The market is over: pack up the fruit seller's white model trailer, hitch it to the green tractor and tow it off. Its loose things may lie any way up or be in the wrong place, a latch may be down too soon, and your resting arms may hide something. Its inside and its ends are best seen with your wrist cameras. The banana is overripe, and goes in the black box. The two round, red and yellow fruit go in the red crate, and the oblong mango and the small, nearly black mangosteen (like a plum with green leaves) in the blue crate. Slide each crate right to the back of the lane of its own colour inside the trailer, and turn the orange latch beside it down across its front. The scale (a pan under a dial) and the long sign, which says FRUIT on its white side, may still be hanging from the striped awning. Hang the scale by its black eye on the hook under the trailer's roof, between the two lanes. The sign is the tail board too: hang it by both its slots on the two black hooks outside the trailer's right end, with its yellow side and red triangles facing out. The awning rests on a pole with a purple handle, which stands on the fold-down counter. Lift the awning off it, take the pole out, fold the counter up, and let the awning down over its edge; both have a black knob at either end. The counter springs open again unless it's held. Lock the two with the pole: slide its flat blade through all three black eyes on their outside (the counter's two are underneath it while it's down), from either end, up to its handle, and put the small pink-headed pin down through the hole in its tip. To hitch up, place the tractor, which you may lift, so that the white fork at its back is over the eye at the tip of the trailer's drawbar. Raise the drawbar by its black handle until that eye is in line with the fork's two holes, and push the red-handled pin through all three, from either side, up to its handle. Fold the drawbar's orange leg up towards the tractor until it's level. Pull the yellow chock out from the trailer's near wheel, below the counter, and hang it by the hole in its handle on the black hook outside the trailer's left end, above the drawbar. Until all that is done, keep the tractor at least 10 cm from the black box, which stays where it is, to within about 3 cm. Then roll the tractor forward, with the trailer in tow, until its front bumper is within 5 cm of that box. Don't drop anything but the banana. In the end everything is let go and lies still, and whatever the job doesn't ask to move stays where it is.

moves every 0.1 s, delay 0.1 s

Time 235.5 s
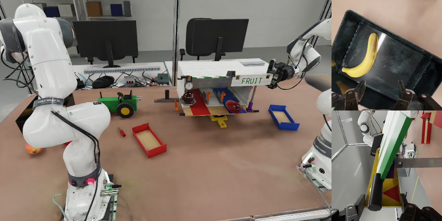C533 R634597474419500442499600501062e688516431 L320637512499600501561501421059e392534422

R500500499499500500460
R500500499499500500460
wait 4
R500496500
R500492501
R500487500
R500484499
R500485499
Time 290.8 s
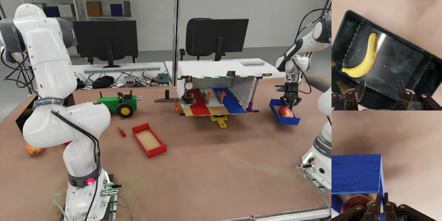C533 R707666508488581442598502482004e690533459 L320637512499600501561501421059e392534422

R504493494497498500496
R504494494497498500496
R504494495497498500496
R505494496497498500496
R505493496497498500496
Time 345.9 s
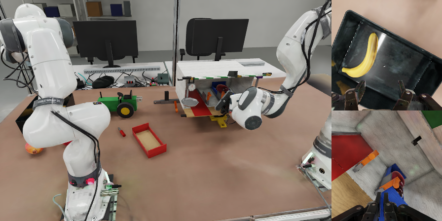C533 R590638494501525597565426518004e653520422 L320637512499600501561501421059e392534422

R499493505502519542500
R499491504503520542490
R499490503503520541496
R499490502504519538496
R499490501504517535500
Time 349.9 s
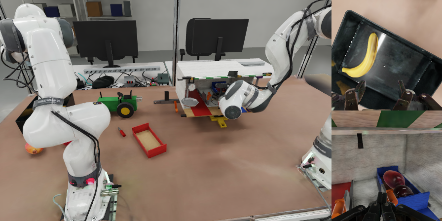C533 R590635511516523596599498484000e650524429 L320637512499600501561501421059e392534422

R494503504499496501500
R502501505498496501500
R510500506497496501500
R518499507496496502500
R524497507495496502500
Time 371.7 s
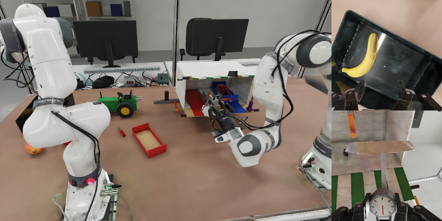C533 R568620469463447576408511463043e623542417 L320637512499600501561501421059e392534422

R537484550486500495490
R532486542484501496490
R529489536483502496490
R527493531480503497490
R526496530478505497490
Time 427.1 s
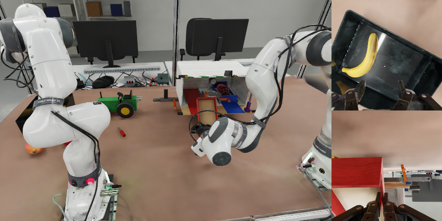C533 R548654458496527596400502495004e624540413 L320637512499600501561501421059e392534422

R488486514471500499496
R489485516470500499496
R491486514472499499496
R493491510476499500496
R493496506478499500496
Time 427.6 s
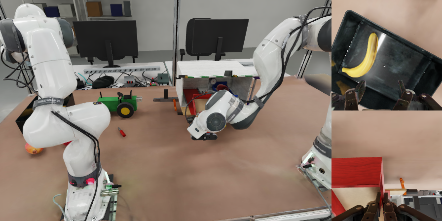C533 R544647463498557582400503496004e634530418 L320637512499600501561501421059e392534422

R493500504480499500496
R491501503481499500496
R490501505482499500496
R489500506483499500496
R487499506484499501496
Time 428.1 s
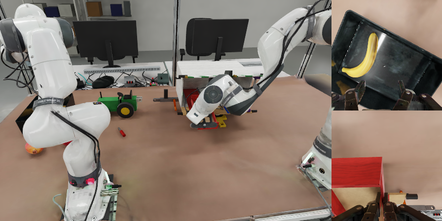C533 R543647465499575566400503495004e641527422 L320637512499600501561501421059e392534422

R486498506484500501496
R486498506485500501496
R486498507486500501496
R488499506490499502496
R489501504494499502496
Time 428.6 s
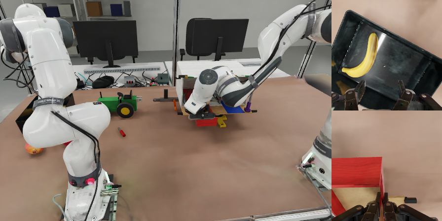C533 R542645467500585553400503494004e643526424 L320637512499600501561501421059e392534422

R491502502496500502496
R492502500497500502496
R492502501497500502496
R492502502497500502496
R492502503497500502496
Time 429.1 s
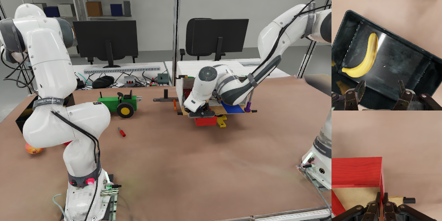C533 R541645467499586552400503494004e644526425 L320637512499600501561501421059e392534422

R492502503
R492502503
R492502503
R492502503
R493502503
R494503502
R495504500
R496505499
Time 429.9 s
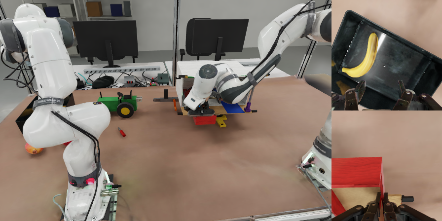C533 R540645468497586550400501494004e644526426 L320637512499600501561501421059e392534422

R497505498
R498504499
R499503500
hold
hold
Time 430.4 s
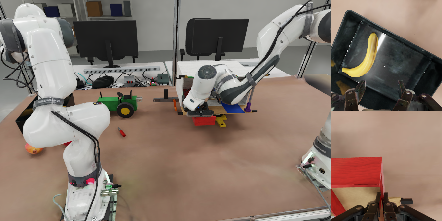C533 R539646467498587550400501494004e643527427 L320637512499600501561501421059e392534422

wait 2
R499500509
R499501517
R499502524
R498503529
R498503531
R497503530501500499496
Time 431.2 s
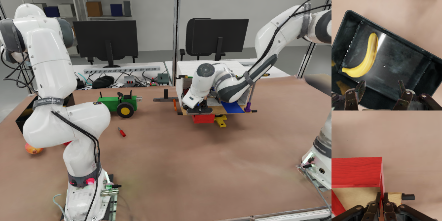C533 R540646474498587549400501494004e643528429 L320637512499600501561501421059e392534422

R498503528
R498504525
R501505521
R504506518
R503504512
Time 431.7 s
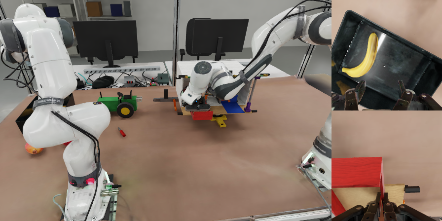C533 R540648483499588548400502495004e642530432 L320637512499600501561501421059e392534422

R502502508
R501500505
R500499504502498500496
R500499504502498500496
R501499504
R501499504
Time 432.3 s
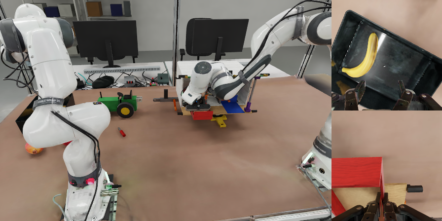C533 R540649484499588548400502495004e642530433 L320637512499600501561501421059e392534422

R501499504
R501499504
R501499504
R501499504
R501499504
R501499502
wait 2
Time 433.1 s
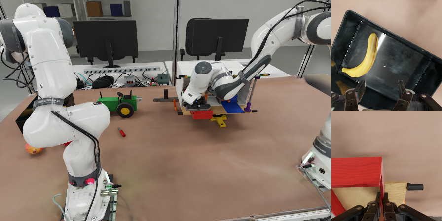C533 R540648485499587549400502494004e642530433 L320637512499600501561501421059e392534422

R501500498
hold
hold
hold
R501498501
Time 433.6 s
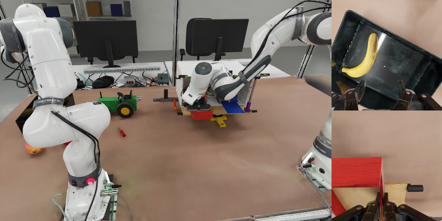C533 R540649484498587549400502493004e642530433 L320637512499600501561501421059e392534422

R501498501
R501498501
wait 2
R501503500
R502509500
R502509499
R502508499
R500506499
R499504499
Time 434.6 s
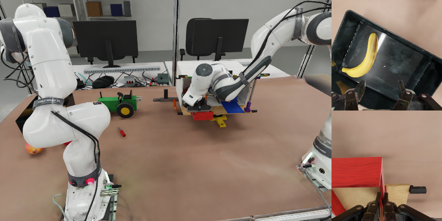C533 R541650485499587550400502493004e642530433 L320637512499600501561501421059e392534422

R498503499
R498503499
R498503500500500501518
R498503500500500501518
R499503500500501500518
R500504499500501500507
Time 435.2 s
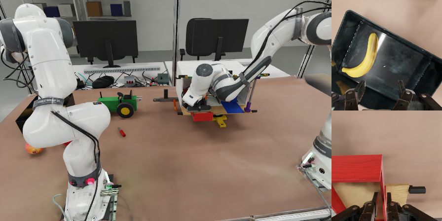C533 R541650485498587550400502493022e642530433 L320637512499600501561501421059e392534422

R500504499
R500504499
R500504499
R500504499
R500504499
R500504500
R500503500
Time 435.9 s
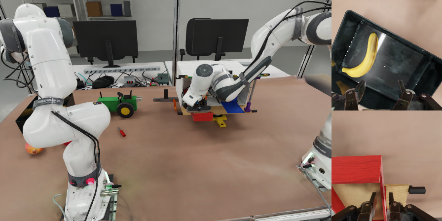C533 R541650484498587550400501493022e642530433 L320637512499600501561501421059e392534422

R500503500
hold
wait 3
R499489494 L508500494496499500500
R500477487 L517500487492499500500
R501469475 L528501478486499502500
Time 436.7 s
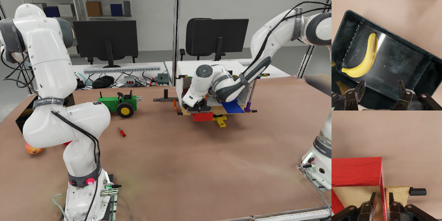C533 R541651484498587550400501493022e642530432 L321638512500600499561499420059e393534423

R504462465 L534501472483498504500
R509462452 L536500470482498506500
R514465442 L534500468483498507500
R518462440 L537502461482498510507
R520458442498502498500 L542504455480499513507
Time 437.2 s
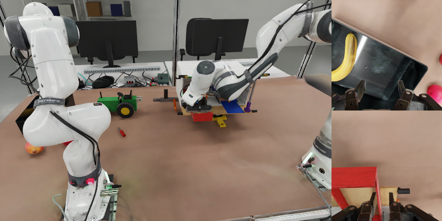C533 R538640468496586551400500492022e645525426 L334640504495598478561486422060e399532423

R521448444498502499500 L551509447478500518510
R521440445 L558513442477502521500
R522438452 L561517440480505525508
R524440459 L560519439483507527500
R527445475499502497500 L558521439487509528507
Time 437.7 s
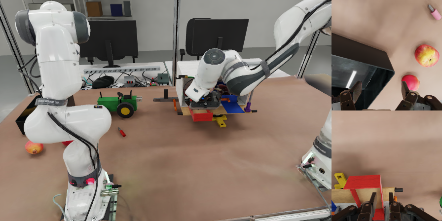C533 R539621449496586551400499494022e653519415 L354647486470583454562480424074e410528422

R529449489498503497500 L557522439491511528500
R532450507498505497500 L553522444495512527506
R534449520497506497500 L550522449498514525500
R538445535497508497500 L542519458501513521505
R541442544496509498500 L536516465502513518500
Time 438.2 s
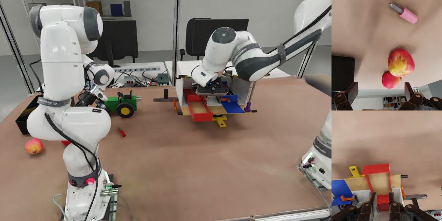C533 R548603452501585552400500503022e663515408 L376658466438563453554491417081e421525420

R542442548496509498500 L526511475504510514500
R543444549496509498500 L519508482504509511500
R541449546496509499500 L509503490504506508500
R539454542495509499500 L502500496503503505500
R539457543495509499500 L498498500503502503500
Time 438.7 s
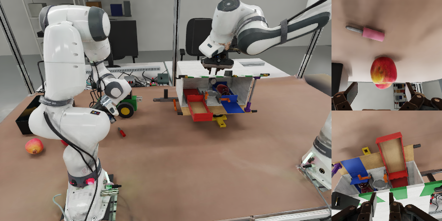C533 R563583475510584553402500519022e670513406 L384662458427556460547498412082e427525419

R540457546495509499500 L496497502503501503500
R541459550494510499500 L496497502503501503500
R541460552494510500500 L496497502503501502500
R535466553494509500500 L496497502503502502500
R528472554494507500500 L496497502502502502500
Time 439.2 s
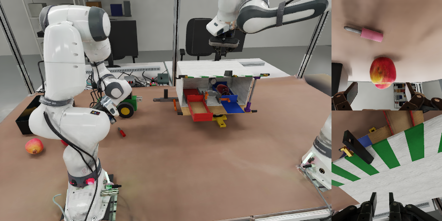C533 R579567498519584551406500535022e672513408 L384662458427556460547499412082e427525419

R515483553493504500500 L496497502502502502500
R503492554493501500500 L496497502502501502500
R495499547494499500500 L496497502502501502500
R491502540494497499500 L496497502502501502500
R490501524495497499500 L496497502502501502500
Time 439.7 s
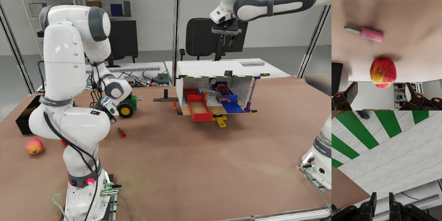C533 R585563518521585548409500541022e669514415 L384662458427556460547499412082e427525419

R492498512496496499500 L496497502502501502500
R494496503497496499500 L497497501502501502500
R498495499497496499500 L498498500
R499495498497496498500 L499498499
R499496497497496498500 L499499499
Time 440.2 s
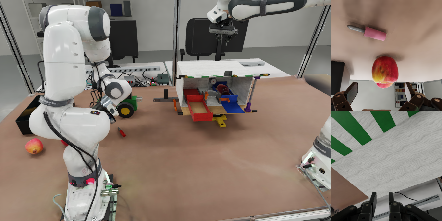C533 R583564521520586547409499541022e666515419 L384662458426555462546500411082e427525419

R499497497497497498500 L499499499
R499497497497497498500 L499499499
R499497498497497499500 L499499499
R498497498497496499500 L499499498
R498498498497496499500 L500499498
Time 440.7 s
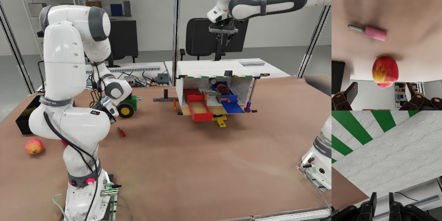C533 R584563521521586547409500541022e666515419 L383662459426555462546501411082e427525419

R498498498497496499500 L500499498
R498498498497496499500
R498498498497496499500
R498498498497496499500
R498498498498497499500
R499499497
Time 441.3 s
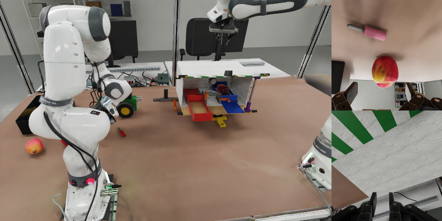C533 R583563521520586547408501539022e666515419 L383662458426555462546501411082e427525419

R499501497
R499502497
R499502498
R499502498
R499502498
